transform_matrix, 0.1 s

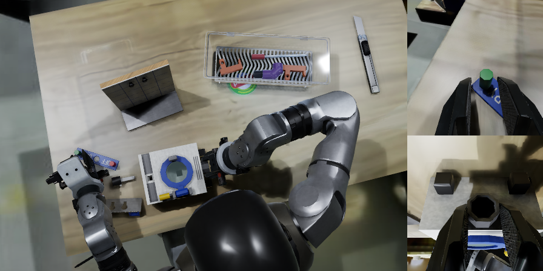R 169 -23 48, 13 49 -86, -97 26 0, 26. L 330 225 21, 87 0 -50, 0 -100 0, 23. Camera 100 19 931, 15 -8 -99, -46 -89 0
right matrix: -0.225 -0.966 0.131 0.169 -0.834 0.260 0.486 -0.023 -0.503 0.000 -0.864 0.048; gripper: 0.026
left matrix: 0.497 -0.003 0.868 0.330 0.001 -1.000 -0.004 0.225 0.868 0.003 -0.497 0.021; gripper: 0.023

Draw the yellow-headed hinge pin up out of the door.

right gripper: 0.000
left matrix: 0.502 -0.003 0.865 0.317 0.005 -1.000 -0.006 0.225 0.865 0.007 -0.502 0.030
